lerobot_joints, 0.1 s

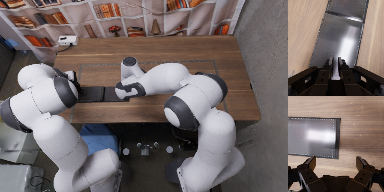R joints 23 27 13 -118 0 148 -11, 483 121 88, 0 11 -99, 2 -99 -11, 79. L joints 23 26 3 -121 -33 134 84, 509 442 64, 6 -38 -92, -97 -24 4, 10. Camera -24 15 1090, 43 0 -90, -2 -100 -2
{"right_j1.pos": 23.4, "right_j2.pos": 27.2, "right_j3.pos": 12.8, "right_j4.pos": -118.0, "right_j5.pos": -0.2, "right_j6.pos": 148.2, "right_j7.pos": -11.2, "right_grip.pos": 93, "left_j1.pos": 23.4, "left_j2.pos": 26.4, "left_j3.pos": 3.3, "left_j4.pos": -120.5, "left_j5.pos": -33.0, "left_j6.pos": 134.5, "left_j7.pos": 83.6, "left_grip.pos": 12}

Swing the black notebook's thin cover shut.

{"right_j1.pos": 24.6, "right_j2.pos": 36.9, "right_j3.pos": 12.5, "right_j4.pos": -110.5, "right_j5.pos": -3.3, "right_j6.pos": 150.1, "right_j7.pos": -14.3, "right_grip.pos": 93, "left_j1.pos": 25.7, "left_j2.pos": 28.2, "left_j3.pos": 2.4, "left_j4.pos": -117.7, "left_j5.pos": -36.2, "left_j6.pos": 129.9, "left_j7.pos": 83.7, "left_grip.pos": 0}
